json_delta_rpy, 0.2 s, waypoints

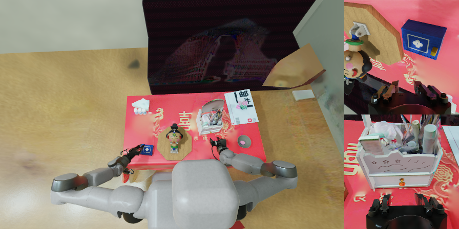R 445 -295 88, 67 8 -74, 12 -99 0, 50. L 388 274 151, 68 -48 -56, 21 85 -48, 31. Camera 37 33 1491, 41 0 -91, -3 -100 -2

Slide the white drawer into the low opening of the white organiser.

{"done": true}
